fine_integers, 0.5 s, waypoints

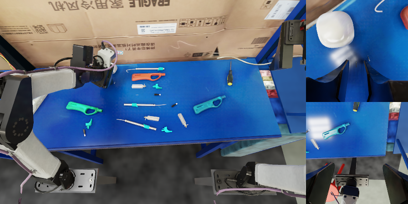R 274 -350 320, 48 0 -88, 0 -100 0, 87. L 410 208 18, 54 -34 -77, -52 -85 0, 26. Camera 0 -5 702, 41 2 -91, 1 -100 -1
27436,-35022,31967,-30396,21,-7790,8700,41045,20784,1805,26837,-7549,9699,2596

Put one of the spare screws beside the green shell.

27430,-35016,31981,-30396,16,-7795,8700,40290,20839,731,27044,-7456,9218,1745
